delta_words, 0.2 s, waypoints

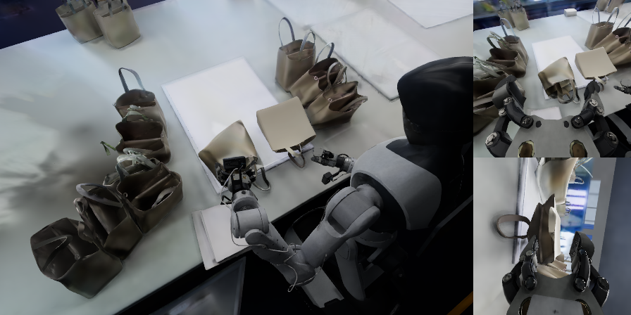R 391 1109 657, -92 12 38, -13 -99 2, 66. L -10 792 435, -19 25 95, 98 3 18, 120. Camera 1257, 0 86 50, 100 0 0

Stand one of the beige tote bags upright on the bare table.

R left 1 tipaway 0 close 1
